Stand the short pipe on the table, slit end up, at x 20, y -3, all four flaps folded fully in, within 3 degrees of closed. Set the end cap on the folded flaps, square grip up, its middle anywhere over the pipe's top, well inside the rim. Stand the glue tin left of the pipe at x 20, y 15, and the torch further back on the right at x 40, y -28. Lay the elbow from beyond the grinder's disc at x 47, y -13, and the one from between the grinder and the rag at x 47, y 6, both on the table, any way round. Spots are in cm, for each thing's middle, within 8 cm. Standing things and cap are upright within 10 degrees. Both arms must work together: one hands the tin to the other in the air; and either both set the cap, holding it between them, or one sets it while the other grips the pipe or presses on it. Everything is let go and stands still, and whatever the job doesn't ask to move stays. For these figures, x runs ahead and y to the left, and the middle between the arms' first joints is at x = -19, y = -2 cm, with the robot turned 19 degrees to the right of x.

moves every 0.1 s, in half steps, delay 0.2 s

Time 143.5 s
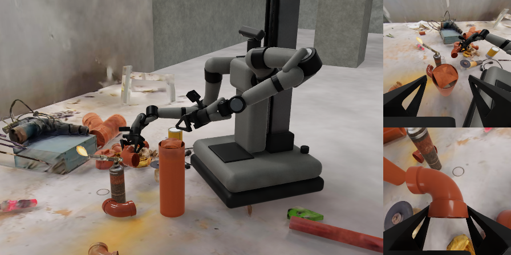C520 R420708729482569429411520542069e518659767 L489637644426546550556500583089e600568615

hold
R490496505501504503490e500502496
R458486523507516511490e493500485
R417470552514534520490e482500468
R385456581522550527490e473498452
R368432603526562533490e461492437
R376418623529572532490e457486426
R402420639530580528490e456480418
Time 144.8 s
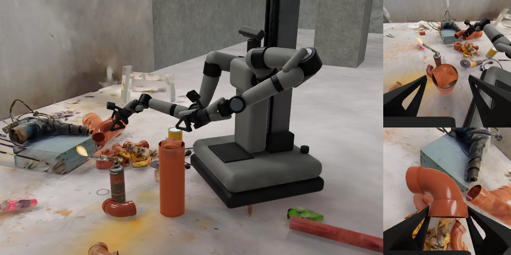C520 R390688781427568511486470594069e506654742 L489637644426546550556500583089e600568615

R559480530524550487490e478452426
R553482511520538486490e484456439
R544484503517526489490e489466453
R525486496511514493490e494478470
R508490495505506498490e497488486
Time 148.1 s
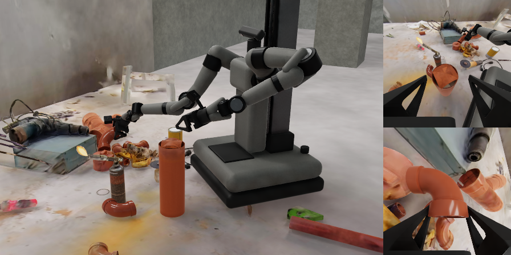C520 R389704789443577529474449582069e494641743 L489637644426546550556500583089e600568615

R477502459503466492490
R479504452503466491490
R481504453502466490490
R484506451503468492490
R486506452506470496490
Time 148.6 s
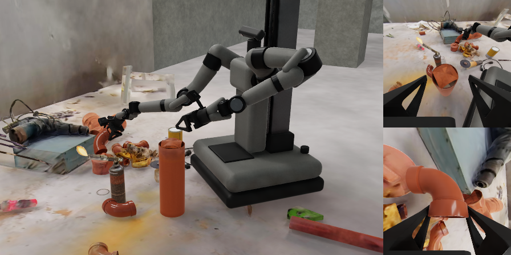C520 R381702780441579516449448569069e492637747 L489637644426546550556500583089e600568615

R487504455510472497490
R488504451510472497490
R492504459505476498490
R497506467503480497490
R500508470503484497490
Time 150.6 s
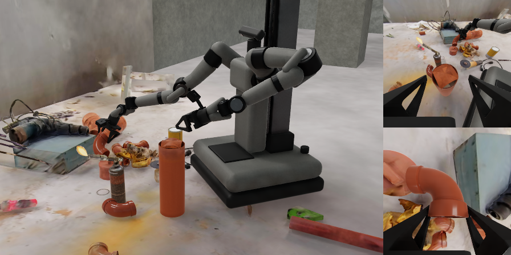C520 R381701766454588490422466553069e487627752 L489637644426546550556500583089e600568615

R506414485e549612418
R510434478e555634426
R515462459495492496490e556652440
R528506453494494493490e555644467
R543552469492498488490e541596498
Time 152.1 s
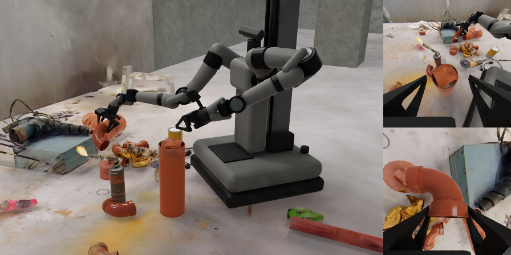C520 R381688766454588490422466553069e491635742 L489637644426546550556500583089e600568615

R497494497499500502490e501502498
R486478491498500506490e500502500
R473458480498500512490e499502504
R459432468497498520490e498500506
R453416455493496525490e499500508
R452406440490496526490e498498512
R457400420488492526490e497498514
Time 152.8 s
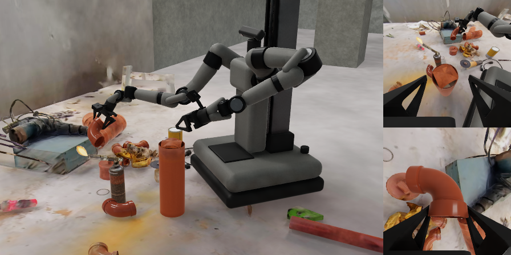C520 R375679759447583485424461553069e490635743 L489637644426546550556500583089e600568615

R465400400485488524490e498498516
R480404382483486524490e498498516
R497414364480482518490e500498517
R517432351479478511490e500498517
R540458346480476503490e499498519
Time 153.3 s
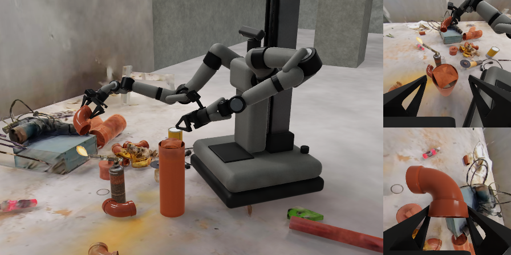C520 R368657736435570470427455551069e490634746 L489637644426546550556500583089e600568615

R559472345482474498490e501498520
R579494348484472490490e501498520
R596514361487472484490e504498518
R606522375490472481490e504500518
R612532392493474478490e505500517
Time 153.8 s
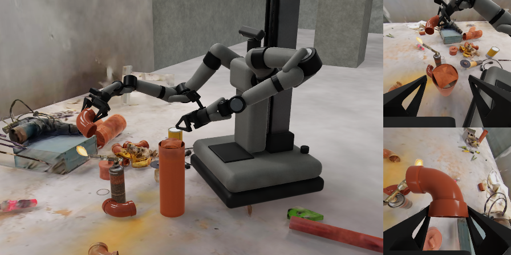C520 R383649690450562440414466538069e490634751 L489637644426546550556500583089e600568615

R611542413496478477490e505500517
R602536431497482480490e503500514
R586532451501486481490e502500511
R565526469501490485490e503500510
R536512483500496494490e502500507
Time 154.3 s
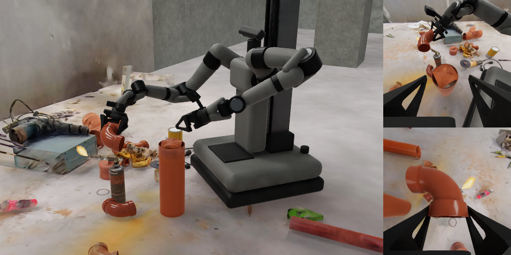C520 R412658665478567429402487518069e491634755 L489637644426546550556500583089e600568615

R510500495e500500504
hold
hold
R498498499
R496498499
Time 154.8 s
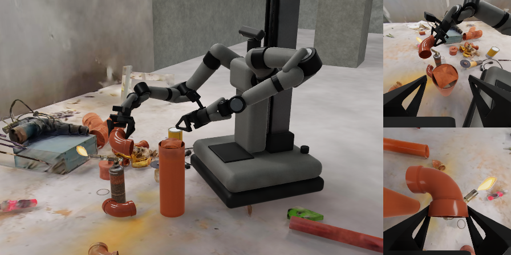C520 R419661662485568428401493514069e491634756 L489637644426546550556500583089e599568615

hold
L497504501e497504497
L487514506499502497500e483514487
L471526515496504494500e467530475
L455538524495506492500e450548462
L443546532495506490500e437568458
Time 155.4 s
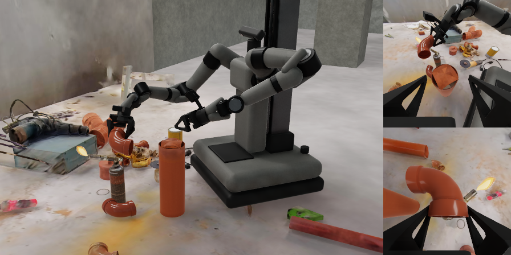C520 R419661662484568428401492515069e491634756 L487638645427547550557501582089e597571614

L431548536493504491500e428584458
L422542539494502493500e421602465
L413530540496498499500e420616473
L408522534500492500500e422628486
L412518525503486499500e427636501
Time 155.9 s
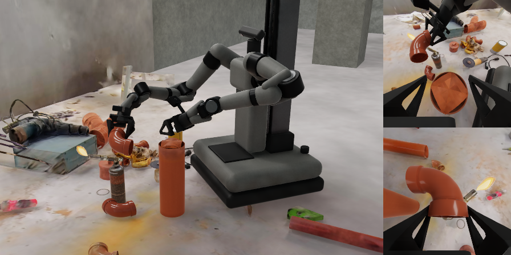C520 R419661662484568428401492515069e491634756 L470646652432555549560503580089e582589605

L416506509506480500500e434640516
L426502494509474499500e444638531
L440510478513470494500e454632545
L455516466515468493500e462620552
L469520457516466491500e473606556
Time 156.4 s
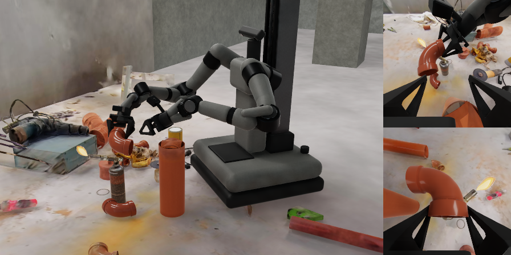C520 R419661662484568428401492515069e491634756 L450647653425554538546501589089e566620607

L485528454517470489500e479588556
L494530457515474488500e486570550
L502530467512480490500e490552539
L502522482509488493500e495532526
L502512490503494497500e498514512
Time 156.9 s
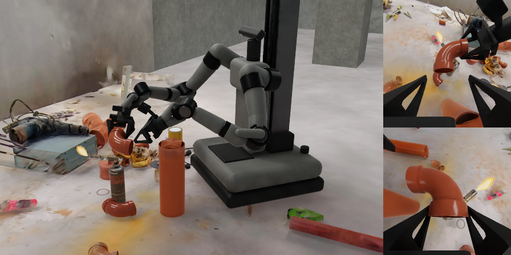C520 R419661662484568428401492515069e491634756 L444651642421556526522487597089e559641619

L500508494
L500506494
L500506494
L502506494
L501506496
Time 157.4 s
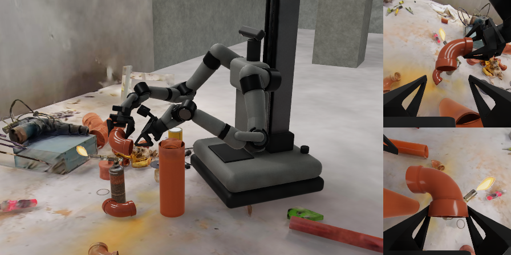C520 R419661662484568428401492515069e491634756 L444652641422557525519484597089e559645621

L500504496
hold
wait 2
L490506498e493498502
L467520503503498499500e478496509
L442538513e461494513
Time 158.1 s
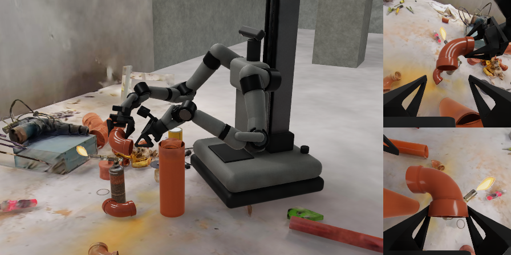C520 R419661662484568428401492515069e491634756 L444653640422557523518484597089e558645622

L430544534e451490518
L436540536499506502500e455488518
L457524529499506502500e468490512
L479504516e485494505
L492494510
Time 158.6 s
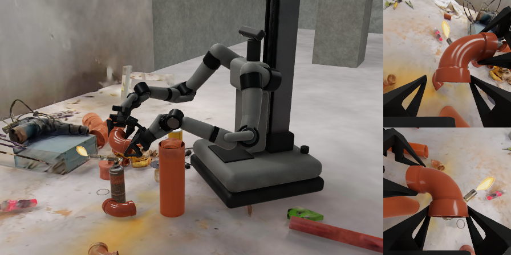C520 R419661662483568428401492515069e491634756 L432665642423559522516485597089e551644625

L497494509
L498496510
L499496508
L499496508
L498498506
L499498504
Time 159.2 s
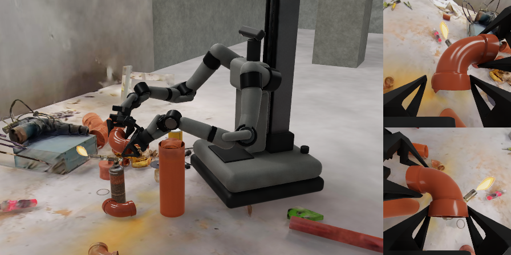C520 R419661662483568428401492515069e491634756 L430665643422559523517484597089e549643626

hold
hold
hold
L500502500500502500460
L502502501500502500460
L501502498498500499460
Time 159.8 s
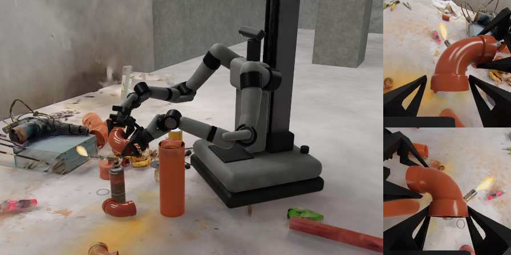C520 R419661662483568428401492515069e491634756 L430664644422558524518484597083e549643626

L501502496498498499460
L501500496498500499460
L501500496497500501460
hold
L501502496
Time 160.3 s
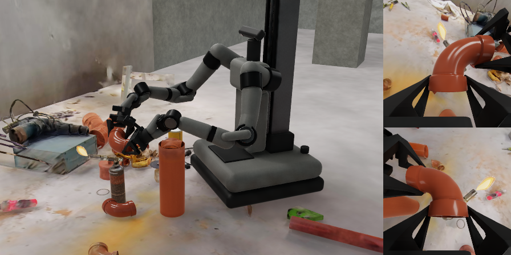C520 R419661662483568428401492515069e491634756 L430664644422558525519484597069e549643625

L501502496
L501502496
L501502496
L501502496
R499498502500500500523
R499498502500500500523
R500498500500500500521
L497496509
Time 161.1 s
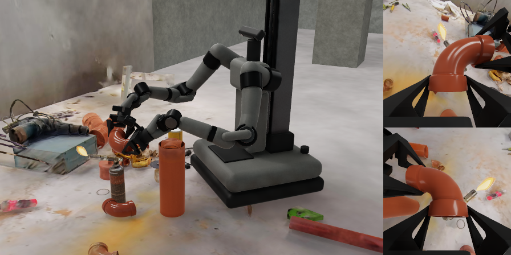C520 R419661662483568428401492515078e491634756 L430665644422558524519486597069e549643625

L497496509
L498498506
hold
R503488516e498490518
R507458550e496468556
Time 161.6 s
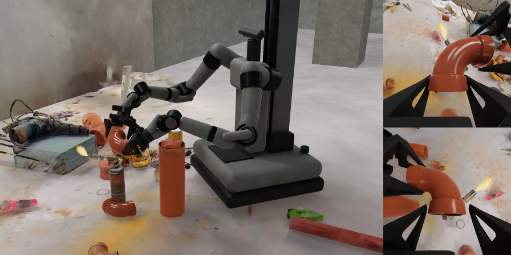C520 R419660662483568428402492515089e491633757 L430665643422558523519486597069e549643625

R512434577e497448584
R506440570e498448574
R501472539e501472539
R500498513
hold
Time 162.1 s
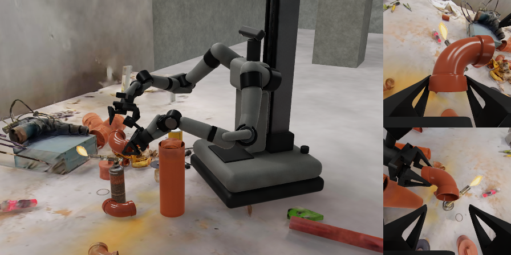C520 R421649673484567428401491515089e491626768 L430665643422558523519486597069e549643625

R500504500
R500504500
R502504501
hold
hold
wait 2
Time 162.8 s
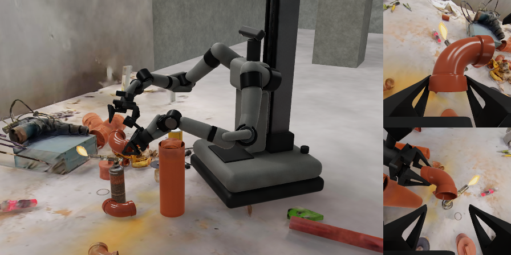C520 R421648674483567428402491515089e490624769 L430665643422558523519486597069e549643626

hold
L497508484502494501490e502510507
L491530437501476503490e506532524
L496570373500454504490e516558544
L523622321496436500490e528574564
L574676306495428490490e539582578
L625710322497428480490e545578587
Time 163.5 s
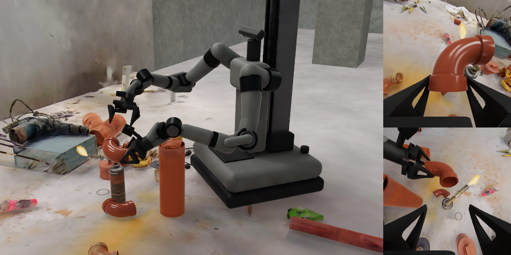C520 R421648674483567428402491515089e490625769 L429672626417555507498486599069e551650631

L660712356497436473490e545566587
L658682407497450473490e537548573
L611616454499470480490e524528549
L544542484498488493490e508510520
L501494492
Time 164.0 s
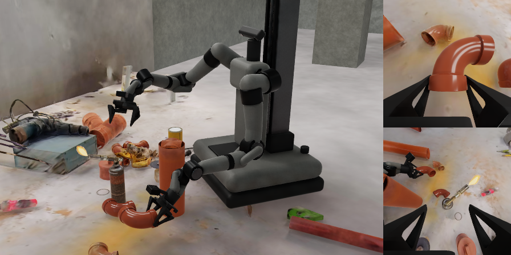C520 R421648674483567428402491515089e490625769 L461719590437569464446495584069e560665649

L492484493
L495488492
L495488492
L495488492
L496490494
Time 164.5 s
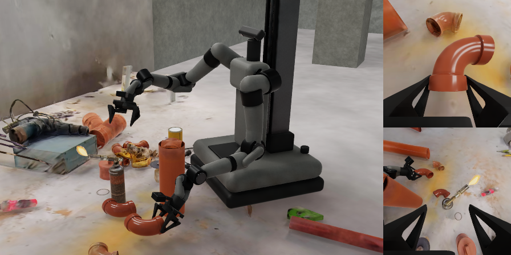C520 R421648674483567428402491515089e490625769 L464722589439570462444496583069e562667651

L500494496
L499496497
L499496497
hold
L499506497e496498499
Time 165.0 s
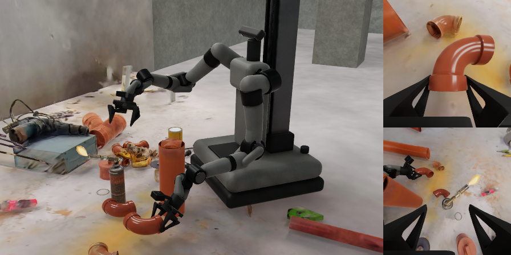C520 R421648674483567428402491515089e490625769 L464721589439569462444496583069e561666651

L494526493e486494497
L491550490e475490493
L492566497e470486493
L493558502e473488492
L492534504e479490494
L494514504e490494498
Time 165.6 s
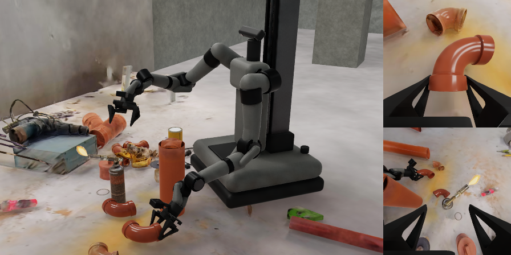C520 R421648674483567428402491515089e490625769 L463730586440569460443498582069e557665650

L495502502
L497504503
L500506504
L500506504
L502508505
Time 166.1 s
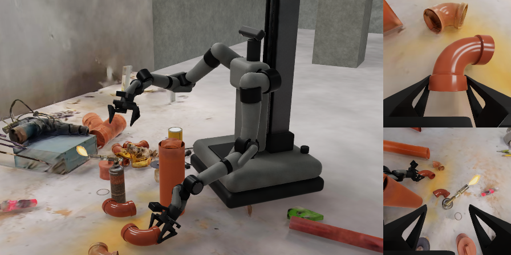C520 R421648674483567428402491515089e490625769 L461732586439568460443498582069e555664649

L503506503
L503506503
L501504503
L502504501
hold
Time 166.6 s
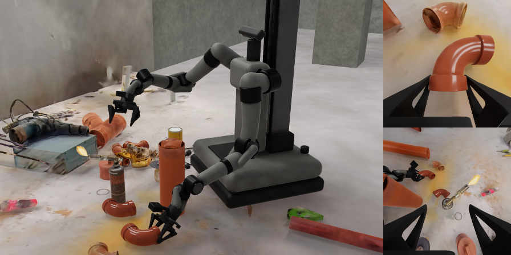C520 R421648674483567428402491515089e490625769 L461732586439569461444497583069e555664649

hold
L500500500498500499522
L499500502499500497522
L499500502500500500521
hold
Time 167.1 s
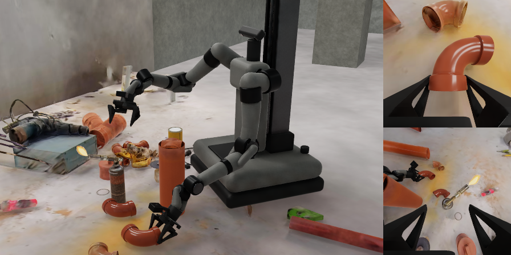C520 R421648674483567428402491515089e490625769 L462733586439569461444497583078e555664649

hold
hold
L504498501e504502501
L509488503e514508507
L517474506e527516512
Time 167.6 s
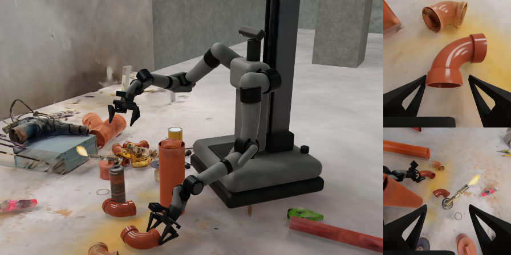C520 R421648674483567428402491515089e490625769 L461732586439569461444497583089e555664650

L527468514e540520519
L539464516e549522522
L546462521e551522523
L543462522e547518522
L537470520e540514519
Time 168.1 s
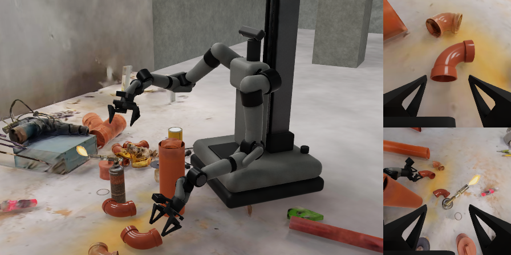C520 R421648674483567428402491515089e490625769 L465723589438568461444497583089e562667653

L526484516e526508512
L516498508e513504505
L510504502
L506504500
L504502500
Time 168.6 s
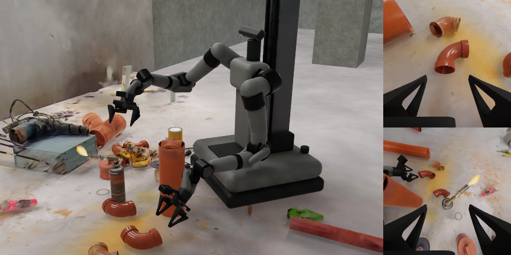C520 R421648674483567428402491515089e490625769 L470717593438568461444497583089e569670657

L504502500
L504502500
L504502501
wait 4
R503504499e499500502
R509514499500496500500e502498507
R521530501499492497500e506496517
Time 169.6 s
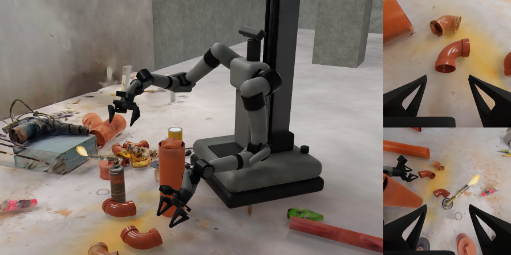C520 R421649674483567428402491515089e491624770 L471717593439568461444497583089e569670657

R530544505497490497500e509494527
R541562511496492494500e515492535
R551572517495492490500e517490540
R559578526494494487500e521486546
R561580537490500486500e526480550
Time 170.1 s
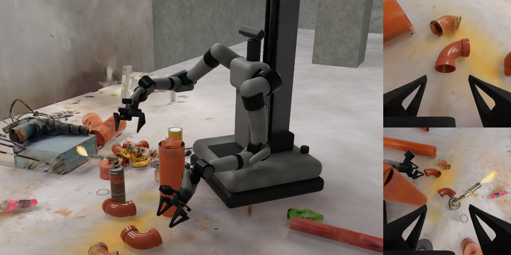C520 R430659674491566425400495508090e493623775 L471717593439568461444497583089e569670657

R565582550488506481500e529476555
R568582564486512475500e532472557
R561576578486522475500e537466556
R549572597488534474500e539460555
R541568615489546472500e540454553
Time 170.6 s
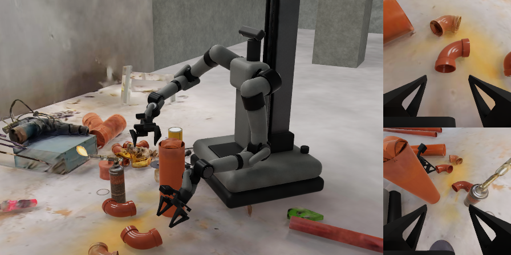C520 R447679684499558418402514511090e500617787 L471717593439568461444497583089e569670657

R529564636493556474500e542448548
R520562659498564478500e544444544
R511556683505572481500e543442539
R512552705513578483500e543440533
R520544723517580487500e542438526
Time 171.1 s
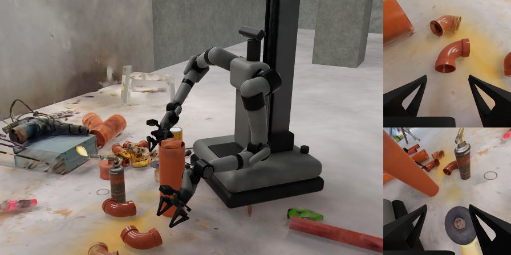C520 R457695715473553420422537551090e510606799 L471717593439568461444497583089e569670657

R531532733523580489500e538438518
R541516741530578494500e536440513
R548496739535574498500e533442508
R564484726535568498500e528446504
R572472699532560499500e525452501
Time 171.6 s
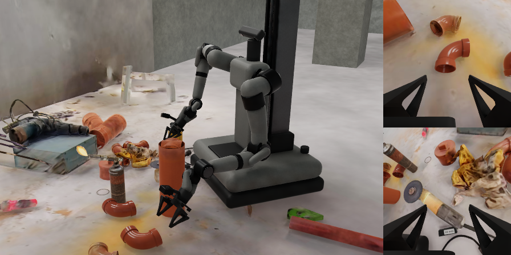C520 R465704772436568465479529593090e520592804 L471717593439568461444497583089e569670657

R569464671532550501500e520460497
R560462637527540501500e516468497
R542466599521528501500e511476498
R525478558513516500500e507484498
R509490522506506502500e503494499
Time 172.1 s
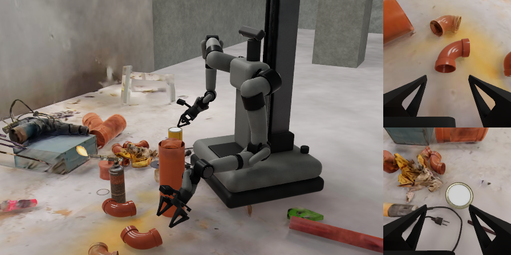C520 R482697815432572514524504597090e525582804 L471717593439568461444497583089e569670657

R500496504
hold
R496498500
R496498500
R494498498
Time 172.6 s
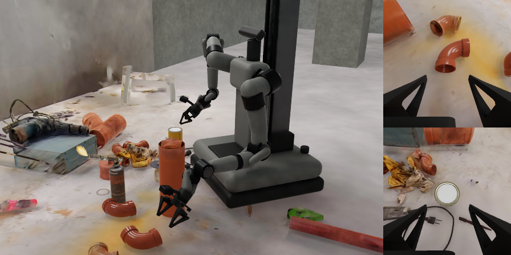C520 R485696820433571520529500596090e526580804 L471717593439568461444497583089e569670657

R496498499
hold
R491520501
R487544501
R481566499
R482576496
R488562498
R485550499
R478542502
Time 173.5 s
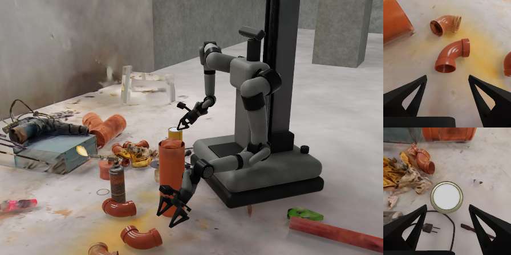C520 R480707822432570521529500596090e522591805 L471717593439568461444497583089e569670657

R473536503
R489526496
R494522498
R489520500
R487520500
